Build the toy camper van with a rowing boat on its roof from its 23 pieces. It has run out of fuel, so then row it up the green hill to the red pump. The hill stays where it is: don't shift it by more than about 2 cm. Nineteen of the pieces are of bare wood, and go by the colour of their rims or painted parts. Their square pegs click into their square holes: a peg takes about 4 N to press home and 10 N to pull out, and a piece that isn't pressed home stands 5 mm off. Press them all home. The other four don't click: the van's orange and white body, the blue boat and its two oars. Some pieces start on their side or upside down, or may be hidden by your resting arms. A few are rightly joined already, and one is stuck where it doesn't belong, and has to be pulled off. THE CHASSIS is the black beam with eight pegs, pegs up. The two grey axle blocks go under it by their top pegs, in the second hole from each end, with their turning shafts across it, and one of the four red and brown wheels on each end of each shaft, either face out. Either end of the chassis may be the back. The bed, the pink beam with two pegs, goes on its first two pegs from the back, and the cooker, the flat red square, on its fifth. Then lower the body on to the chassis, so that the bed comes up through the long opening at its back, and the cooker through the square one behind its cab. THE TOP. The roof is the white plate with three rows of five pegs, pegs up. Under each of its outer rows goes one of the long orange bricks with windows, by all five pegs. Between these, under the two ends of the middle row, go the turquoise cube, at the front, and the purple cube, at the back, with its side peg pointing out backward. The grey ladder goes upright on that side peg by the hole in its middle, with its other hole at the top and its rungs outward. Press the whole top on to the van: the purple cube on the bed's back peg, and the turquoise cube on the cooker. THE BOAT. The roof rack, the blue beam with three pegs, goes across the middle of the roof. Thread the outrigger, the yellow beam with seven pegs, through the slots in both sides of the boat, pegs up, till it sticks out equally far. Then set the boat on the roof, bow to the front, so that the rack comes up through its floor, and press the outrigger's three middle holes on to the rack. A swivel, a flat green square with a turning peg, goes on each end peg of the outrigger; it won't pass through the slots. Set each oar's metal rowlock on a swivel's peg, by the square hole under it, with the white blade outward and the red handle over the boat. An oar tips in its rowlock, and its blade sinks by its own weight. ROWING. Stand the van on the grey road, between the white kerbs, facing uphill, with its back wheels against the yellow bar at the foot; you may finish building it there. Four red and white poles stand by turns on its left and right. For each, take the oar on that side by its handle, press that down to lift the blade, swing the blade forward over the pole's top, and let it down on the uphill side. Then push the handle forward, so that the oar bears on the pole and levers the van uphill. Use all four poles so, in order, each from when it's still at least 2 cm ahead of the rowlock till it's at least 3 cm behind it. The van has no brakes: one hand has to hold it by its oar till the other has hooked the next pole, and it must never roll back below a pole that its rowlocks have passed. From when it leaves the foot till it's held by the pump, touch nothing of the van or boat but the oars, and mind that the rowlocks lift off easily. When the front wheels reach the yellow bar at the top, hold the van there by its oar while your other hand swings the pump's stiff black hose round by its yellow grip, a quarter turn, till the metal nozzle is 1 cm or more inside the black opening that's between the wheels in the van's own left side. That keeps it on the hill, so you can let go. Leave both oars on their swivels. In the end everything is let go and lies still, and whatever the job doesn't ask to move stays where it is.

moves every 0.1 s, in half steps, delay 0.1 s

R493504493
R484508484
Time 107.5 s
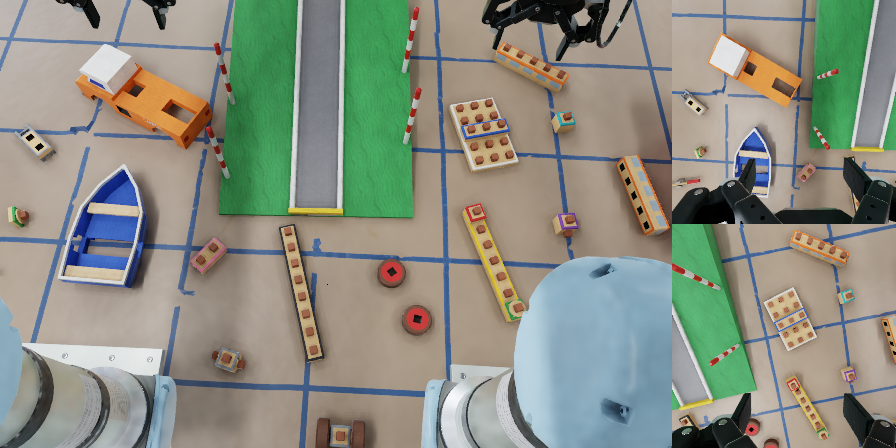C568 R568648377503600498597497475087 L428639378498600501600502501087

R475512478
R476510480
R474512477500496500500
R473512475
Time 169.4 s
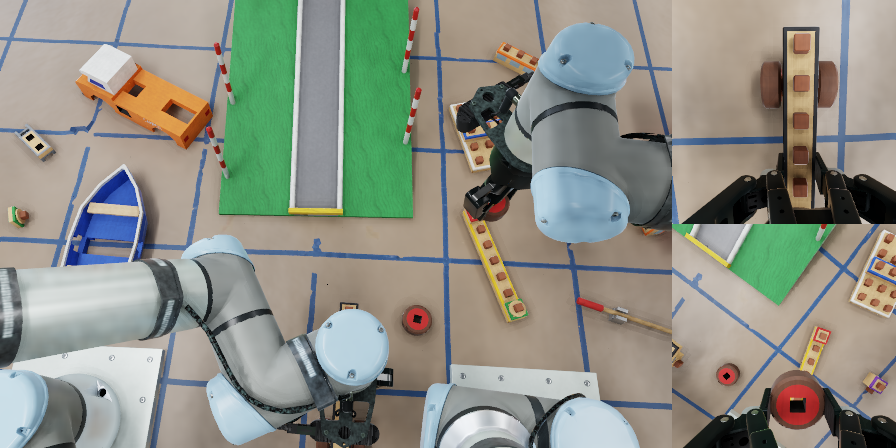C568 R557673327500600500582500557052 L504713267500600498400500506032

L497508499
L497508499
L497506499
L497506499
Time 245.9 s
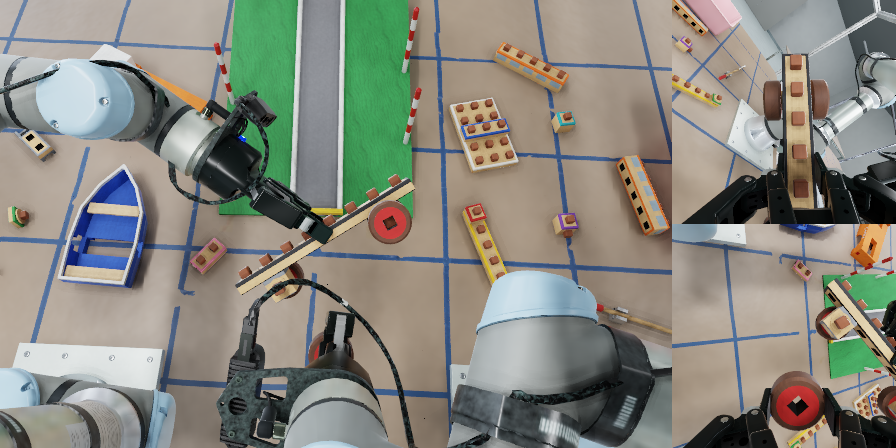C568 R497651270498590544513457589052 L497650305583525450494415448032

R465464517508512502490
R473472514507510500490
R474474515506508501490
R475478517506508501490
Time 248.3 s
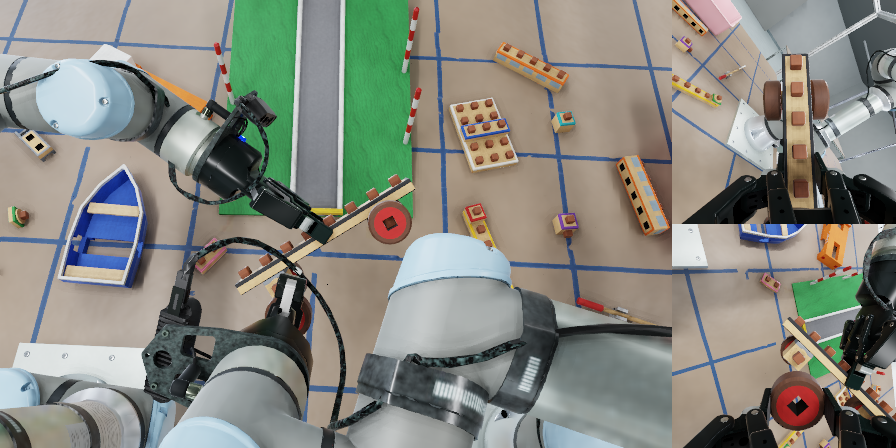C568 R486643279505586551524449583052 L497650305583525450494415448032

R495500511
R496500508
R496500508501502502490
R496500508
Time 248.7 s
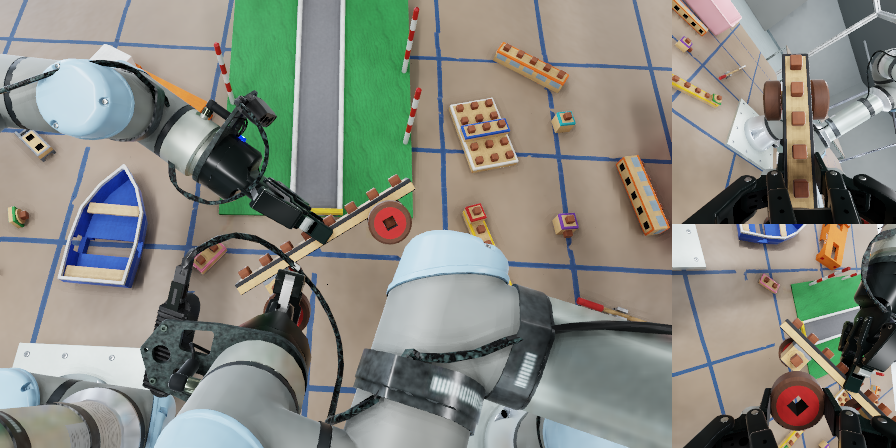C568 R485643280505586552524449583052 L497650305583525450494415448032

R497500507
R498500504
hold
hold
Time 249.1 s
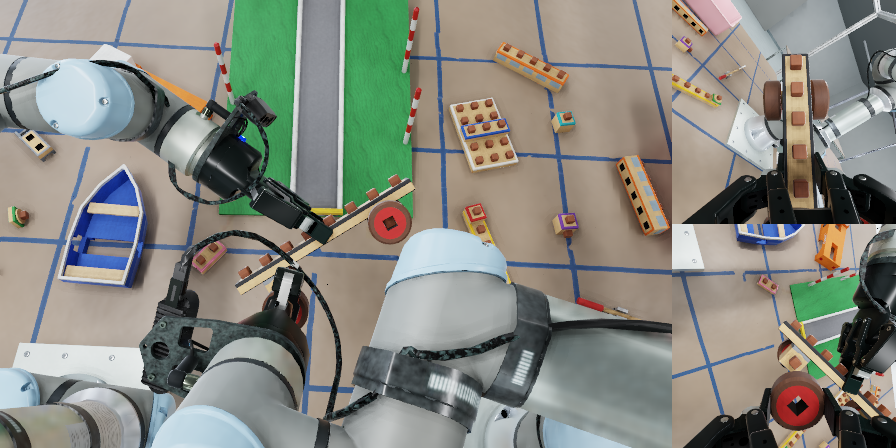C568 R485643281504585552525449582052 L497650305583525450494415448032

hold
R493502507
R486506512
R481508515500502500490
R481508515
R483508514
R486510515501502502490
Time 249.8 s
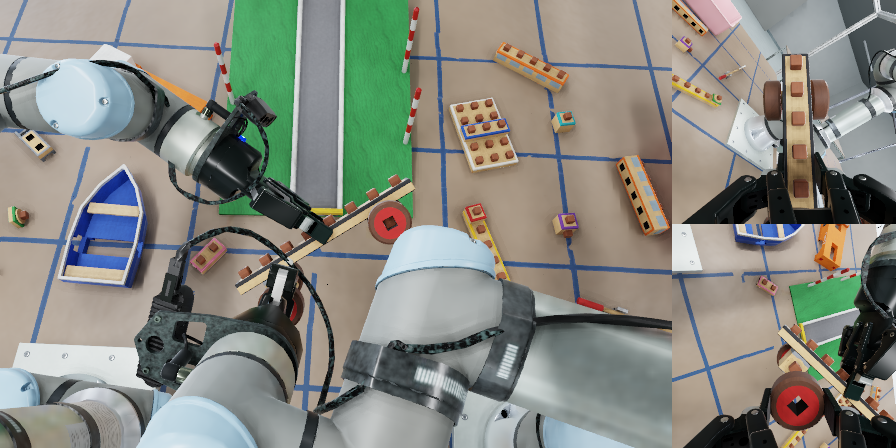C568 R483645282505585552525449582052 L497650305583525450494415448032

R490512514
R490512514
R494514512
R494514512500502500490
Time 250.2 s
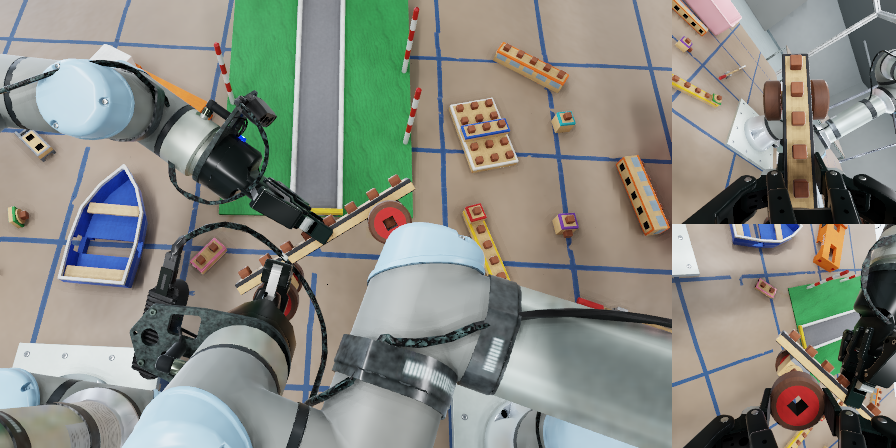C568 R482646284505585552526449582052 L497650305583525450494415448032

R495512511
R495512511
R497510509
R496510508
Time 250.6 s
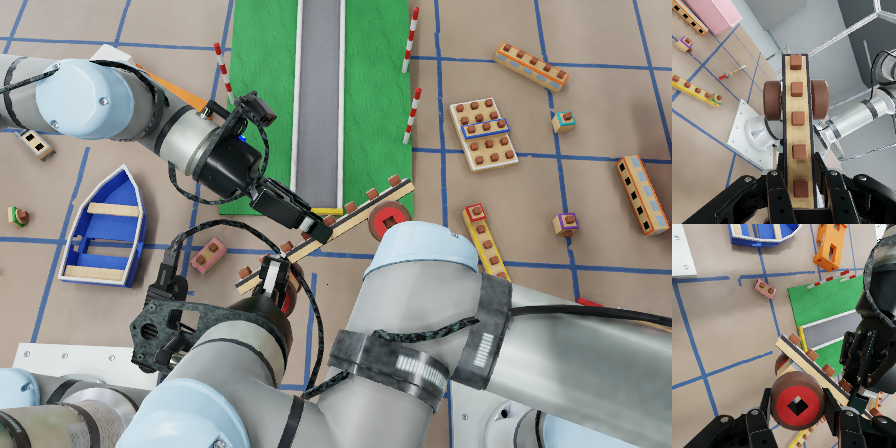C568 R481647285505585552527449582052 L497650305583525450494415448032

R497508507
R499506506
R501506504
R501506504
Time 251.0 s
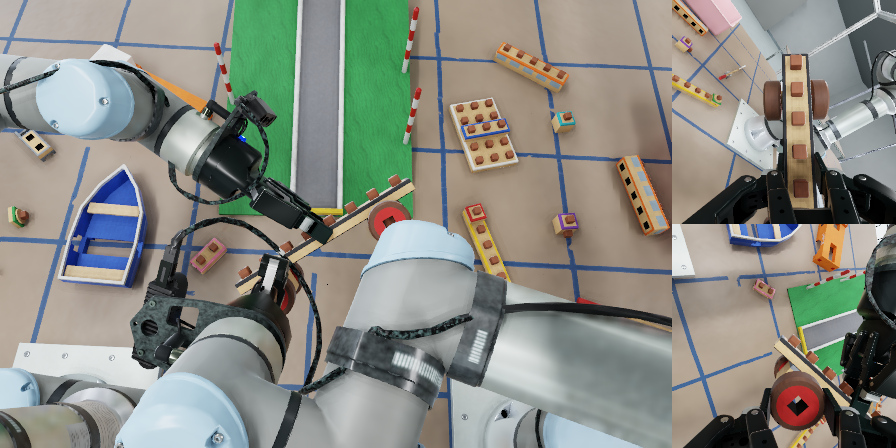C568 R481648286505585552527449581052 L497650305583525450494415448032

R501508504
R501508504
R501508504
R501508504
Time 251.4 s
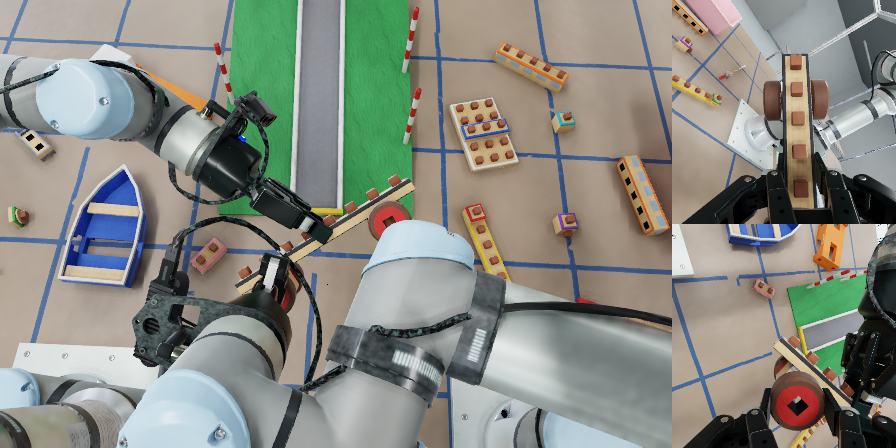C568 R481649287505585552527449581052 L497650305583525450494415448032

R499508503
R499508503
R499508503
R501508504
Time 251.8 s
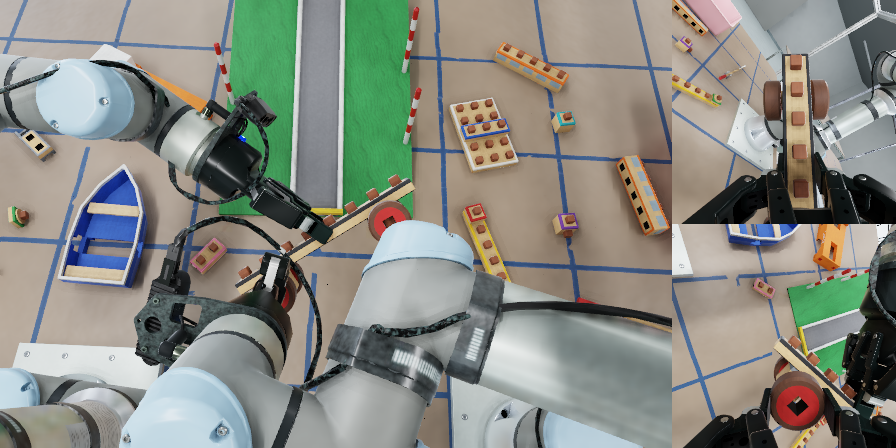C568 R481650287505585552527449581052 L497650305583525450494415448032

R499506503
R499504503
hold
hold
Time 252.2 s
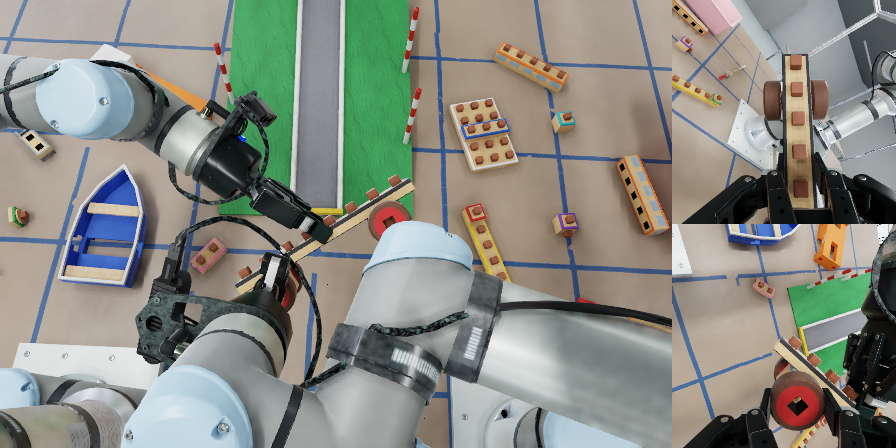C568 R481651288505585552527449582052 L497650305583525450494415448032

hold
R501502502
R501504502500502500490
R501504502
R501504502
R502506503
R502506503
R501506504
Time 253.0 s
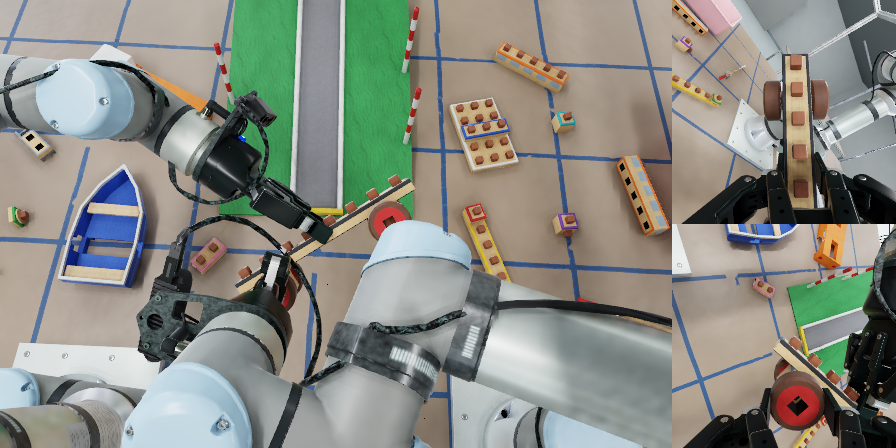C568 R481651288506585552527449581052 L497650305583525450494415448032

R501506504
R501504504
R501506504
R501506504
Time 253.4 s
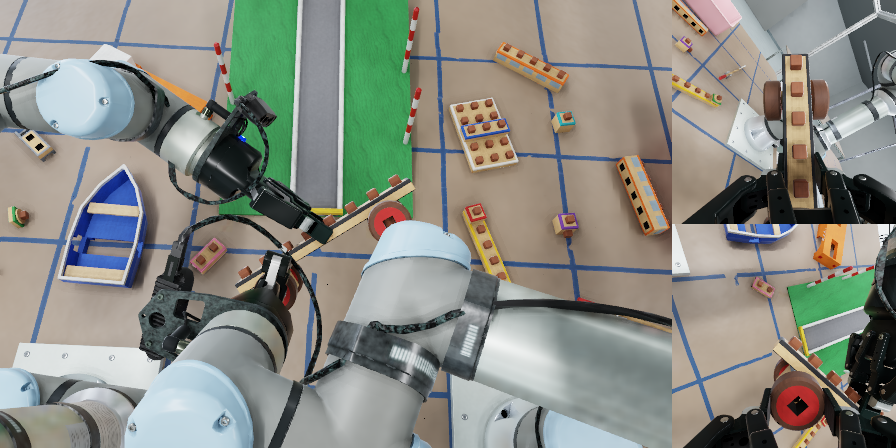C568 R481652288506585552527449581052 L497650305583525450494415448032

R499506503
R501504502
hold
hold
